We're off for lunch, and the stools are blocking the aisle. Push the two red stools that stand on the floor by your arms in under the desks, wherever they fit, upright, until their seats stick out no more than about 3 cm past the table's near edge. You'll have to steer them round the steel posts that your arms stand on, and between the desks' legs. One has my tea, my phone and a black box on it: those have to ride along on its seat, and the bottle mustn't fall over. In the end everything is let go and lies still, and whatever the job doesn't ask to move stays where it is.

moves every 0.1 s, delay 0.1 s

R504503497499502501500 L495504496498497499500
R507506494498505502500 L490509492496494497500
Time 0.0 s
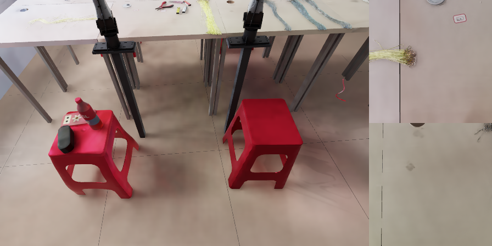C551 R586564564498588548600500504098 L396565559501588547600498502098

R513512488495508504500 L482517485494490495500
R516515484494511505500 L477522479491486493500
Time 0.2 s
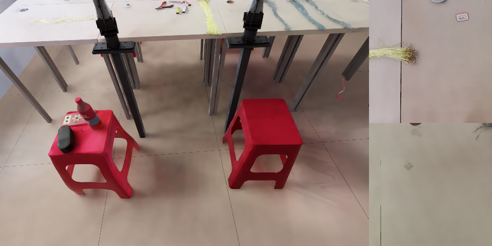C551 R589566563500589546600500500098 L393567557499589545600497507098

R518517479493514506500 L477524475491483491500
R516519476493515508500 L478522472492482490500
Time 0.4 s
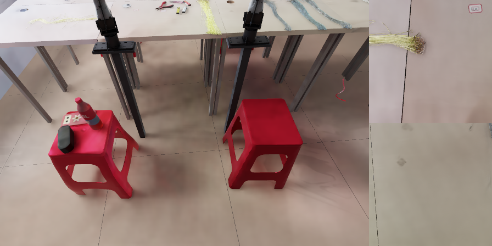C551 R593569561502590543600502493098 L388572554498592540599495516098

R510513479495512507500 L487516477494486491500
R510513478495513507500 L488515476494486491500
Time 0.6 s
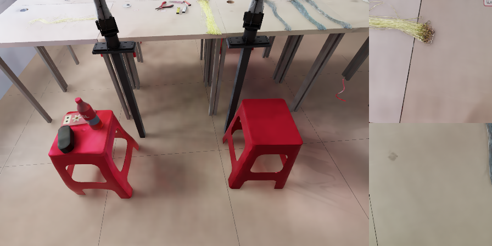C551 R596572558503592540599504484098 L383576550498593535596492526098

R510515477494514508500 L487517475494484490500
R508513479495512507500 L490515478495486491500
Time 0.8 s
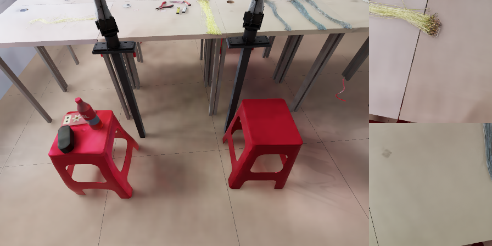C551 R599573556504592538597505478098 L381578547499594533594490533098

R509515478494513508500 L489516476494485490500
R509516477494514508500 L489517474495484490500
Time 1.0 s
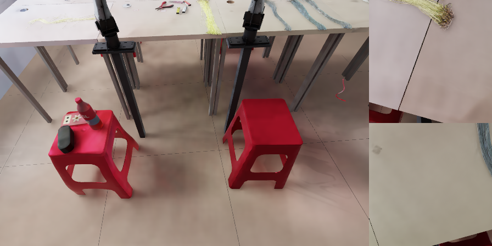C551 R601576554504594535596507471098 L378581544499595530591488540098

R506513480495512507500 L492514478496486491500
R506514478495513508500 L492516475495484491500
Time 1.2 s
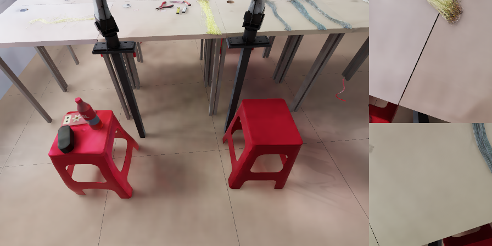C551 R605579550504595532593508463098 L374585539500596527586486550098

R508514476495515508500 L491516475495483490500
R512518470494519509500 L487520468494479488500
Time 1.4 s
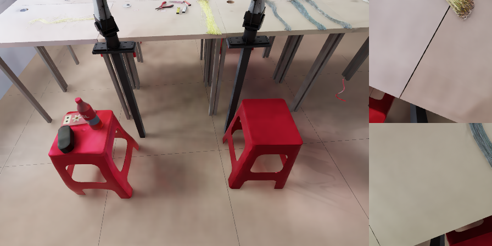C551 R607580548504595530590510457098 L373587537501597525581485556098

R512519469493520509500 L486521466494477488500
R510519469493519509500 L489522466494477487500
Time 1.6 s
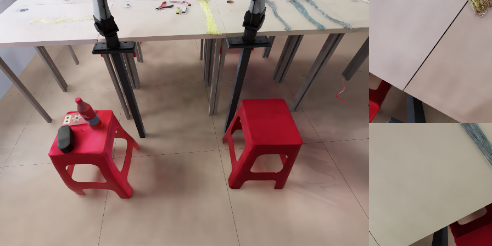C551 R611584544504597526584511447098 L369590531502598522573483567098

R509519469494519509500 L491522467494477487500
R508519469494520509500 L493522467494477487500
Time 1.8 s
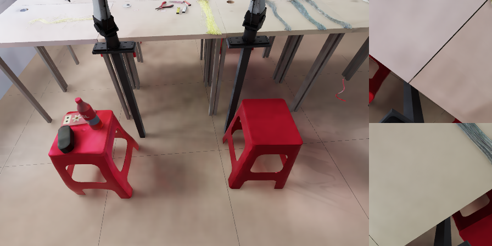C551 R614587540503597522577512438098 L366594525505598519563482576098

R507518469494520509500 L494521467494477487500
R506517470494520509500 L495520466495477487500
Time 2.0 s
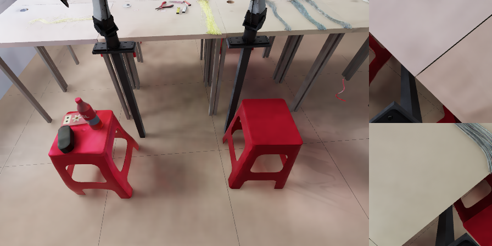C551 R616590535502598519570512429098 L364597520507598517552482583098

R506517469494520509500 L496519466495477487500
R504518468493520509500 L498519466495477486500
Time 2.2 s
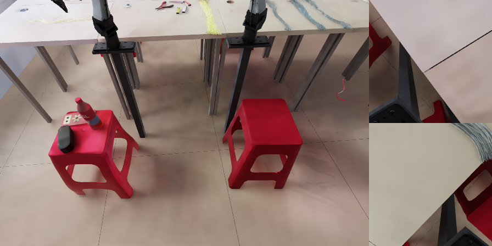C551 R619592531501599517561513422098 L362601514510598516540481590098

R504519468492520510500 L499518466495477486500
R503519468492520510500 L501517465495476487500
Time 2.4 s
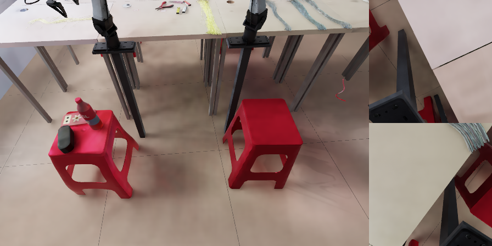C551 R620595526500599514552512415098 L361604508514598516528481594098

R503519468492520511500 L502516464496476487500
R501518468493520511500 L504515464496477487500
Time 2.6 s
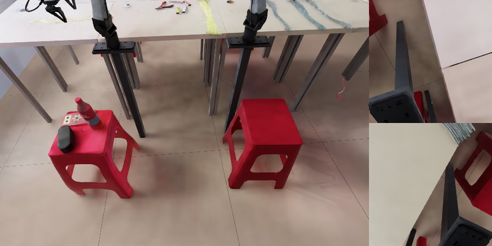C551 R623598522497599511542511410098 L360606502516597516514481597098

R500518468493520511500 L505515464496477487500
R498518468493520511500 L508515465496477488500
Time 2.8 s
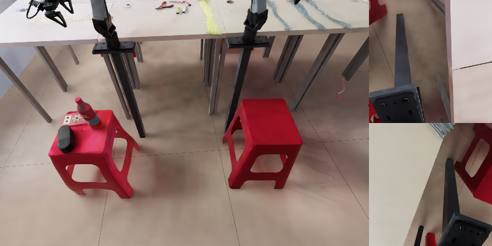C551 R624600517494599509531510406098 L359609496519597517501482598098

R497517468493519511500 L509515466496477488500
R496517468493520511500 L511514466497476488500
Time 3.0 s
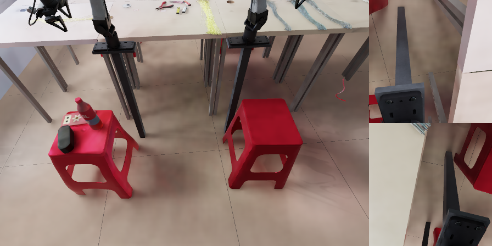C551 R625603512491599507520509402098 L360611490520596518488484598098

R495518468493520511500 L511514467497476488500
R494518468494520511500 L513513467498476489500
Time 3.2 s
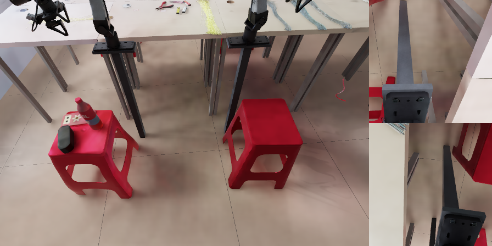C551 R626606507488599505509506401098 L360614484522596520475486596098

R494519468494520511500 L513512468498476489500
R493519469495520511500 L514512469499475490500
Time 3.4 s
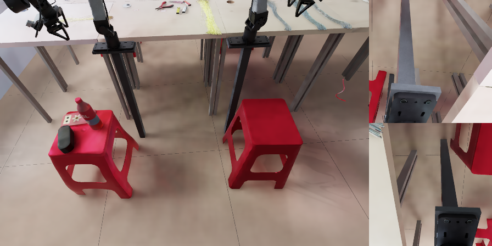C551 R627608502485599504498504400098 L361616479522595522462487592098

R492520470495520511500 L515513470499475490500
R491522470495520511500 L517513472500475491500
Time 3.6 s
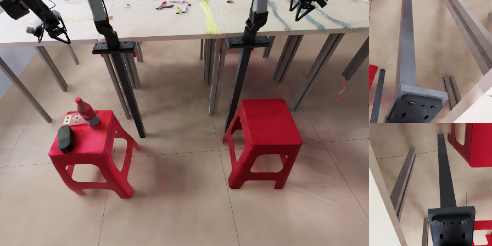C551 R627612497482598504487502401098 L362618473521595525450489586098

R490523471496520511500 L517512473500475491500
R490526473497520511500 L517512474501474492500
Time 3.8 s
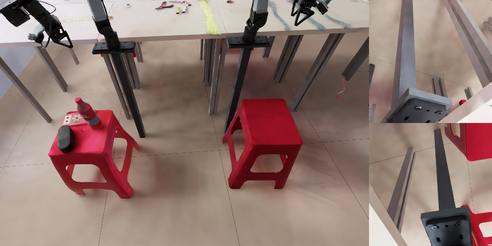C551 R627615492478598504476499403098 L364621468519594527439490578098

R489528474497521511500 L517512475501474492500
R488531476498521510500 L519512477502474493500
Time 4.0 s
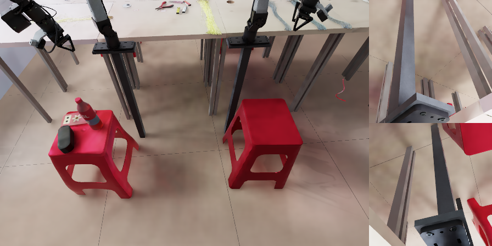C551 R627620488475597506466496406098 L365623463517594529428491569098

R488532477499521510500 L518511479503474493500
R488534478500521508500 L518511480503474494500
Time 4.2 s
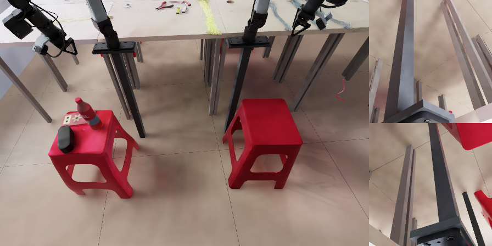C551 R626625484472596508455494411098 L368625458514594531419493559098

R489536479500521508500 L518511481503473495500
R487538481500521507500 L518511483504473495500
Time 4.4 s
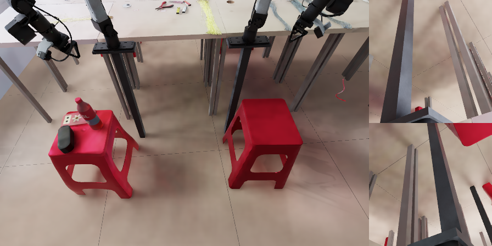C551 R625631480470595511445493417098 L370627453511594532412494547098

R488540483501522506500 L518510485505473496500
R490527490501515504500 L512507494505481497500
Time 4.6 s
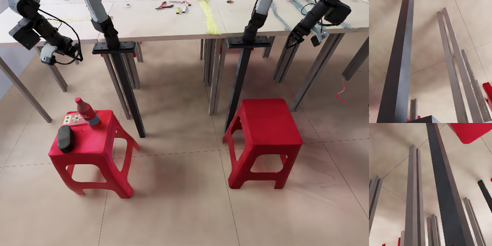C551 R624637476469594514437491423098 L373629449507594533406495535098

R491527490501515503500 L511506496506481498500
R491530489501517502500 L512506496506479498500
